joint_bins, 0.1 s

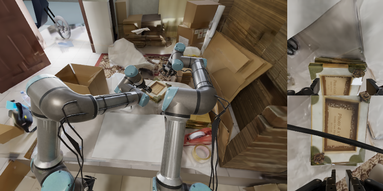R joints 85 -41 47 -108 -80 29, 876 -207 187, 22 15 -96, 51 82 25, 23. L joints 53 -64 94 -150 -88 -4, 683 -25 178, 42 -26 -87, 53 85 0, 88. Camera -93 -61 917, 69 4 -72, 7 -100 1

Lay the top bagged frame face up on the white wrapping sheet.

128 128 128 128 128 128 65 128 129 127 129 128 128 255
